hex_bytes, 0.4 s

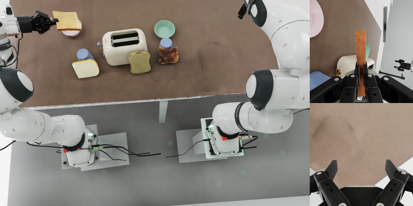R 411 878 689, -1 100 1, 65 0 76, 88. L -496 922 676, 81 43 41, 38 -90 19, 9. Camera 1145, -1 96 27, 100 1 0

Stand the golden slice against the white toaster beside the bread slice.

8008008008008008000145F5A048779D1567997E64
